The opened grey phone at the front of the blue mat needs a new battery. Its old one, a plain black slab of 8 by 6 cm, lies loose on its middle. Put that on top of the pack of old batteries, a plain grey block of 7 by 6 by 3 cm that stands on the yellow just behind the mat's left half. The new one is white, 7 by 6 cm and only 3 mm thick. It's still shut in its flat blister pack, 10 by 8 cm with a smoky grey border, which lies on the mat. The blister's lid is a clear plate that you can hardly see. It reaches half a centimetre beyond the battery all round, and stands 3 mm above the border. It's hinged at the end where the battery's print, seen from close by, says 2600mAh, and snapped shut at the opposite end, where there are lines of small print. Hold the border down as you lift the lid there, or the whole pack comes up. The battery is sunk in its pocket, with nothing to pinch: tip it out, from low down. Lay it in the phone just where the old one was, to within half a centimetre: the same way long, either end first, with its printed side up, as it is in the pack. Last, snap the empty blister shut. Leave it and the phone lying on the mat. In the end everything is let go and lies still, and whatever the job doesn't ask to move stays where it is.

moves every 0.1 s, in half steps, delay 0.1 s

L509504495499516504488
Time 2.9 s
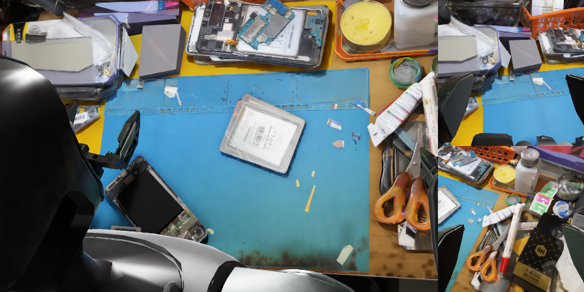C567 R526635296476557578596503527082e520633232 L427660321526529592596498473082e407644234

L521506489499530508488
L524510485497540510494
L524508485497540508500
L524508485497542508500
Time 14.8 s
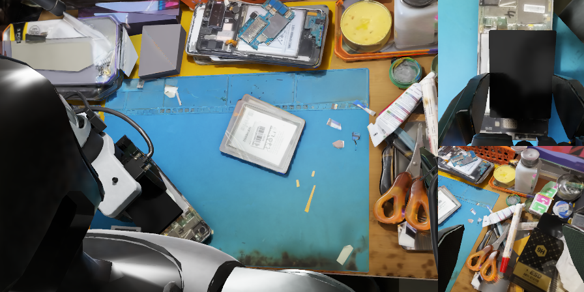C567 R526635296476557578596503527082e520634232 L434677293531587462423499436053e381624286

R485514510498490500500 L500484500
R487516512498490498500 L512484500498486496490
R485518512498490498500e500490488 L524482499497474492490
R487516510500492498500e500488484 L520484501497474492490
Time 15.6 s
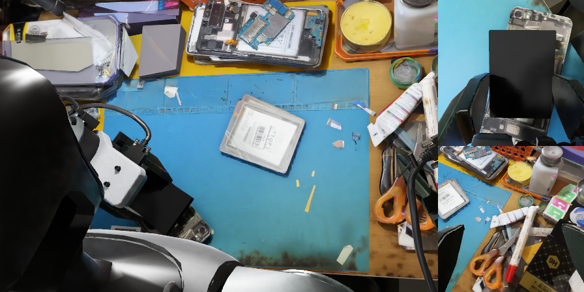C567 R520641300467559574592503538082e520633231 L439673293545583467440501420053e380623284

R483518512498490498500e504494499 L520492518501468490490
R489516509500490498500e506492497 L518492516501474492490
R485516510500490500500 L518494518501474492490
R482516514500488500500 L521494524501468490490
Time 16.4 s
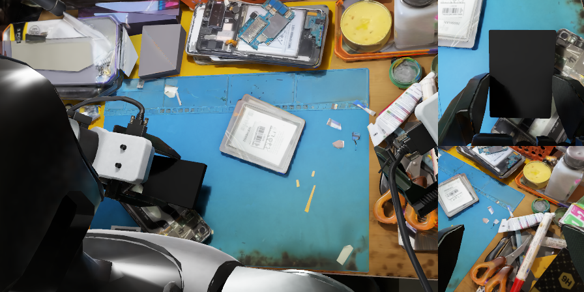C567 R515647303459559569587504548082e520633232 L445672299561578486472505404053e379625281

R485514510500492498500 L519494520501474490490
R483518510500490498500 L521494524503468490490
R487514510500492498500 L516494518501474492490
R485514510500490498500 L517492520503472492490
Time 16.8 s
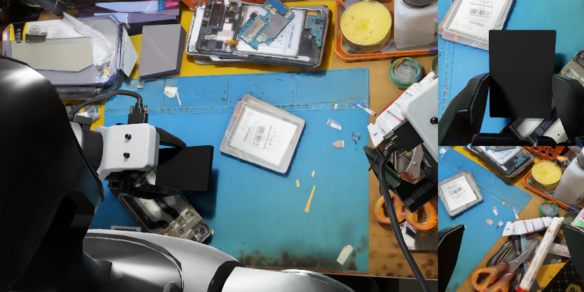C567 R512650305456560567585504553082e521634233 L448671302567575498490506401053e380628280

R481516510500488498500 L517492526503468490490
R487512508500490498500 L514492518501476492490
R485514508500490498500 L511492523501472494490
R481516508500488498500 L511494527501466492490
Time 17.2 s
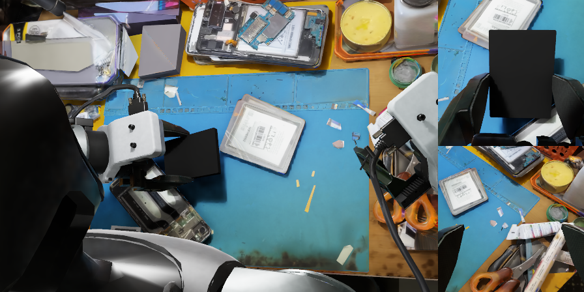C567 R509653306452561563581504558082e521634235 L450671306569572510508507401053e381632279

R485512508500492498500e507494505 L510494519501474492490
R485512506500490498500e509494505 L507494523501474494490
R479514507500488500500 L508492529501468494490
R483510506500490500500 L507492521501474494490
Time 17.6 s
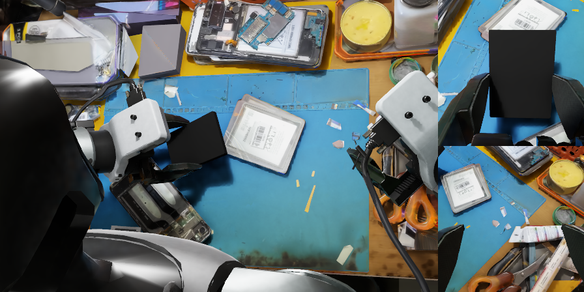C567 R506656307448562559577504563082e522634236 L453670311569568525529506404053e384636277

R483512506502490498500 L501494522500472498490
R481514506502490498500 L500494528500468498490
R485510506502492498500 L501494522499474496490e516516500
R482510504500490500500 L495494527502474498490e514514500
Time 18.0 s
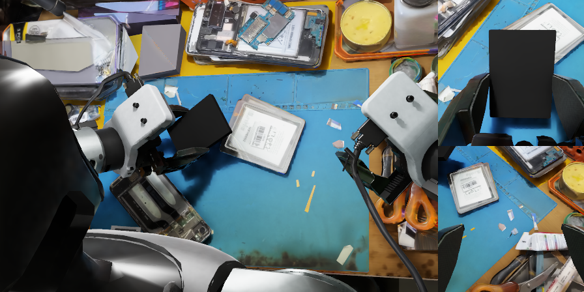C567 R503658308446562556574504567082e522634237 L453670315565568535543504410053e387641276

R480512505500490500500 L494492529500470498490
R483510506500490498500 L497492527500472498490
R482510504502490498500 L491494527498472500490
R482510504502490498500 L488494530498472500490
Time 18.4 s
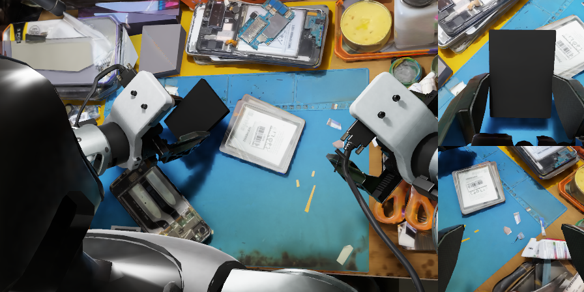C567 R500660308443562553571505571082e522635239 L452669319559567545558504419053e391644276

R482510504502490500500 L488494530498472500490
R480510505502490500500 L484496530498472502490
R480510503500490498500 L482496531496472502490e518506514
R480510503500490498500 L480496531496472502490e514502518
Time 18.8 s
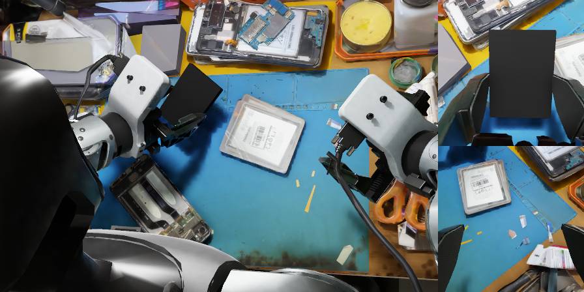C567 R497662309440563549567505574082e522635240 L450668325550568554571503430053e396648277

R486506502502494500500 L488496520496482501490
R486506504502494500500 L492494519496482499490
R484506504502492500500 L487494522496480501490
R482508504502490498500 L485494526496476501490e508498519
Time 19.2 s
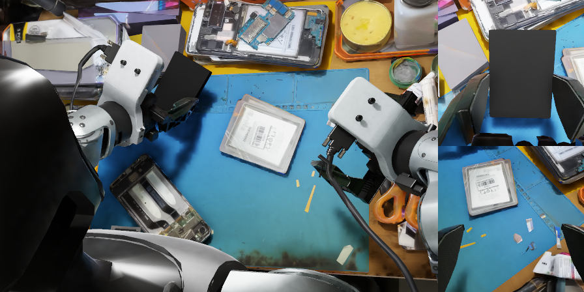C567 R494664309438563547563505577082e522636241 L447668329541570558580503440053e399648280

R486506502502492498500 L487496522496480502490e496490519
R484504502502492500500 L491496521496480501490
R484506504502492500500 L492498519494478499490
R482508504502490500500 L487496526496476501490
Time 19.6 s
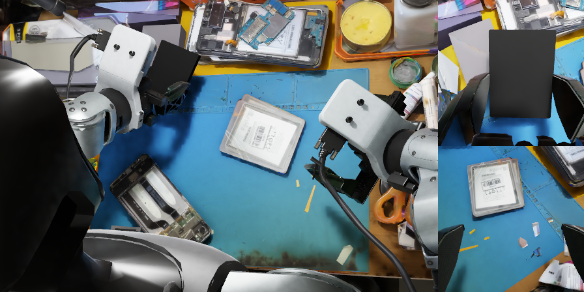C567 R492666309436564543560506580082e522636242 L444667333531573561587504452053e400648283

R484506504502492500500 L489494522498480500490
R484506504502492500500 L489496522498482500490e502492516
R482506504502494500500 L491496521496480501490e502490518
R482508504502492500500 L491498521496480501490
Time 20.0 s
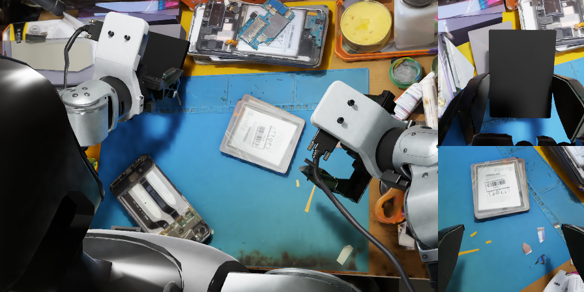C567 R490668309435564540557506582082e522637244 L441667337521574563593504463053e402648285

R484506504502494500500 L494498519494482499490
R488504503 L498498514496488499490
R488502503502496500500 L502502512496490499490
R489502505 L500506512496490499490
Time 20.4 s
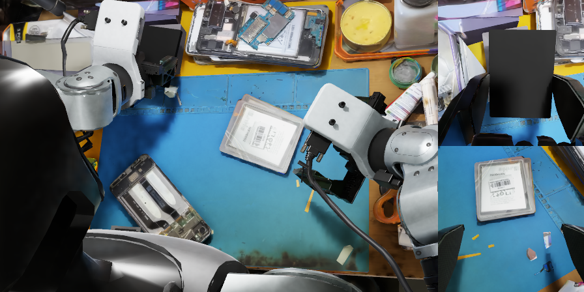C567 R488670309434564538554506584082e522638245 L440667340514577562596504473053e403646288

R489504505502494500500 L502506514494490501490
R491504505 L500506514496490501490
R491502505 L501506510496492501490
R490502503 L503506510496494501490
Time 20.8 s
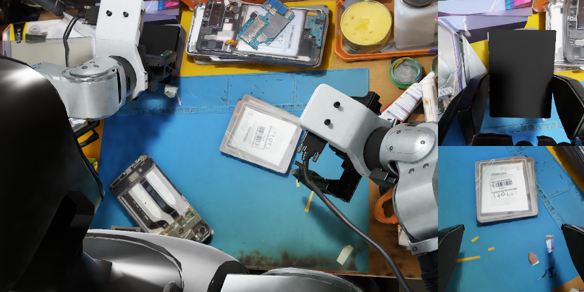C567 R486671309433565537553506585082e522638246 L439669342510579560598504479053e405646289

R491500505502496502500 L503504510496494501490
R493500505 L503504510498494500490
R493498505 L503502508498496500490
R492500503 L505500507
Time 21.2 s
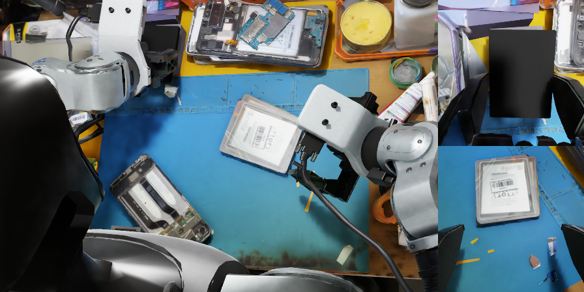C567 R486672309433565536552507585082e521638247 L438671343507582558598504483053e406646290

R493500505504496499500 L505500505500498498490
R491502505 L507502505
R491502505 L507502505
R491502505 L507502505
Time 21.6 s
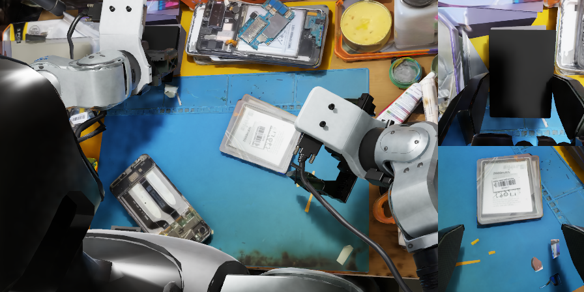C567 R485673309432565535551506586082e521639247 L438672344506582557599504484053e407646290

R491502507 L506504503
R491502507502496500500 L506506503500500500490
R491502507 L506506503
R493500505 L506502503
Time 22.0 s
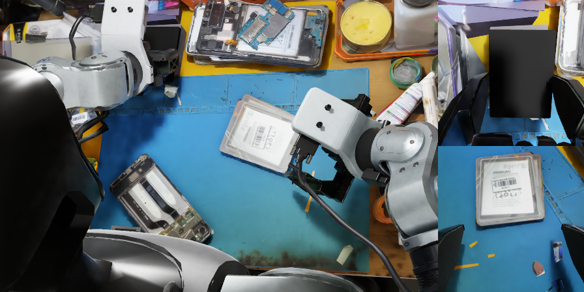C567 R484675310432565535550506586082e521639247 L438673344505583556599504485053e407646290

R494498503 L507498505
R495496505 L506496503
R495494505 L506496503
R495494505 L506494503
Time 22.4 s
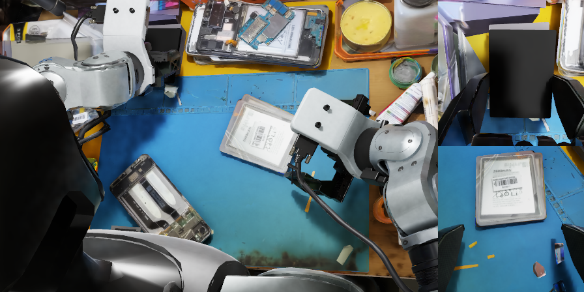C567 R484675310432565534550507586082e520640248 L438674344505583556599504485053e407646290

R495494505 L506496503
R494494503 L506496503
R496496502 L504496503
R498496502 L504496501
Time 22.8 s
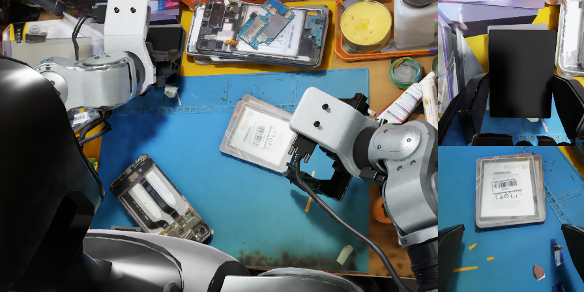C567 R483675310432565534550506587082e520640248 L438674344505583556599504485053e407646290

hold
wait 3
L498502502
L495504505
L495504505500498500514
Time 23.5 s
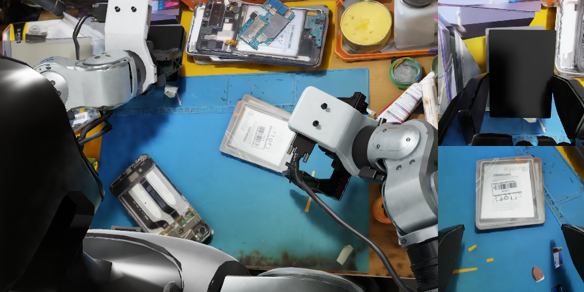C567 R483675310432565535549506587082e520640248 L439674345506582557599503484053e407646290

L492502503498498502509
L494502501498498502505
L496504499
L496504499
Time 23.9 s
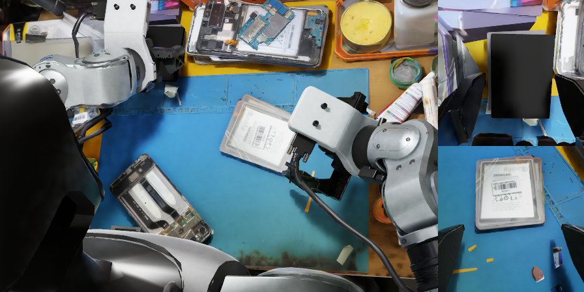C567 R483674310432565535549506587082e520640248 L439673345506582557599504485062e407646291

L496504499
L498504498
L498504498
L501478490512508497500
L502452482523518493500
L515446476527532489508
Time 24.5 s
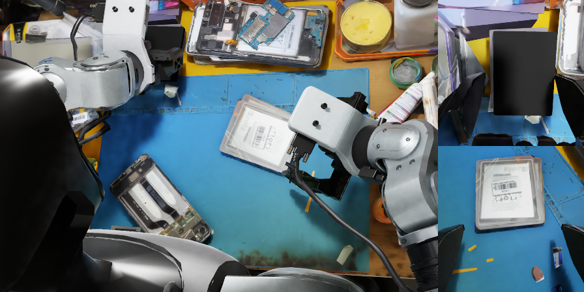C567 R483674310432565535549506587082e520640248 L438672344507580559598504483062e406646290

L529454474521540487508
L537474471513544490505
L536484469509546493500
L536492469507546495500
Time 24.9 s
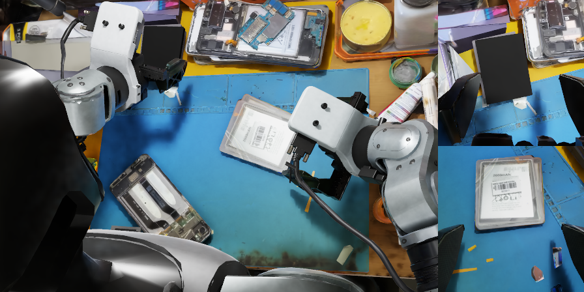C567 R483674310432565535549506587082e520640248 L442666339527572563592500461070e400645286

L536496467505546495500
L532496470503542496500
L527498472503536496500
L523498477503530496500
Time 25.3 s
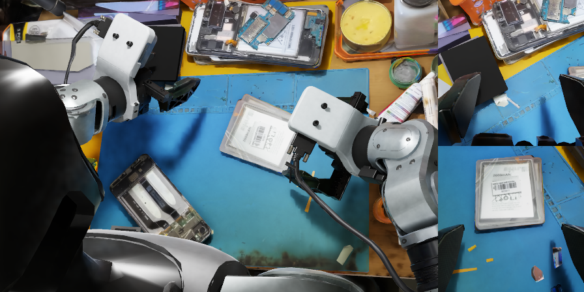C567 R483674310432565535549506587082e520640248 L448665334545570556578499438070e395643286

L514498486502518498500
L511498489502514498500
L511498491502514498500
L513496490504516498500
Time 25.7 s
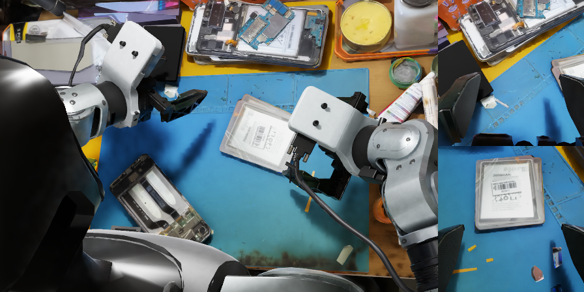C567 R483674310432565535549506587082e520640248 L451665331553568550570498428070e393642286

L513498488504518499500
L513496488504518498500
L509496493502512498500
L506496497502506498500
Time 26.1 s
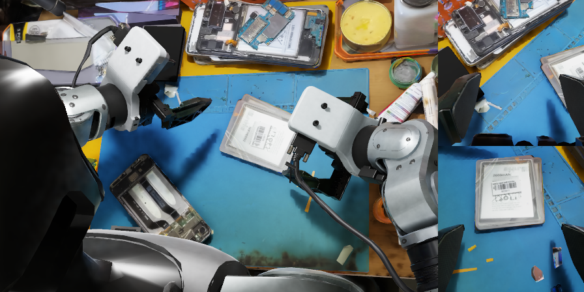C567 R483674310432565535549506587082e520640248 L453665329558568545562498422070e392640286

L502496502
hold
hold
hold
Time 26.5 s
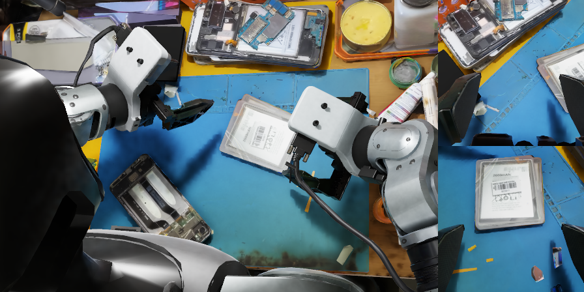C567 R483674310432565535549506587082e520640248 L454664328560567544561498421070e392640286

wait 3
L500498500e500500500
L506498501500502498500e502500502
L514498502501506496500e507502505
L523500505501510494500e511502509
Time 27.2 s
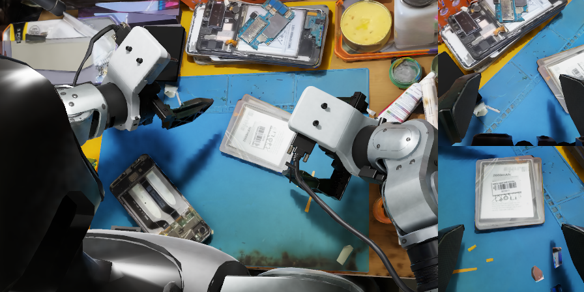C567 R483674310432565535549506587082e520640248 L454664329561566544560498420070e392640286

L531502504499516494500e514504512
L537502503499520494500e518502518
L540502501501524494500e520502518
L544504498501528494500e520502518
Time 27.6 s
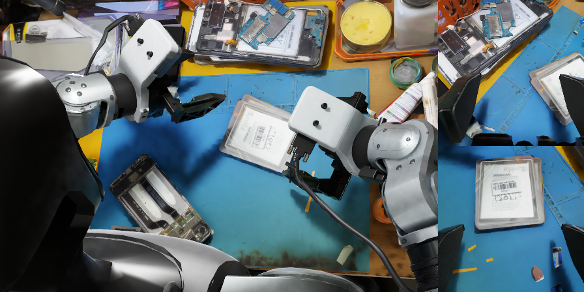C567 R483674310432565535549506587082e520640248 L459663329567563538551497414070e394640289

L546504496501532496500e525502521
L547506492502534498500e527500523
L545508486504538501500e527498523
L542512481505542505500e527498523
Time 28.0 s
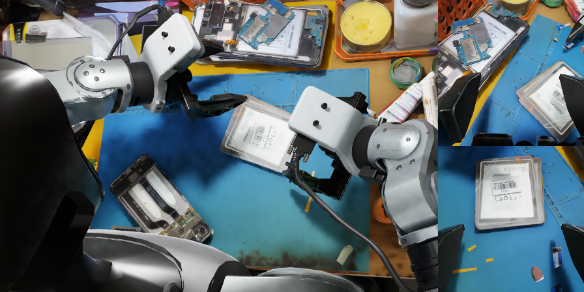C567 R483674310432565535549506587082e520640248 L468663328576561524533497406070e398640293

L537514477505546507500e529496523
L531518474503548512500e531496522
L523522471504548516500e531494522
L514524470505548522500e529492523
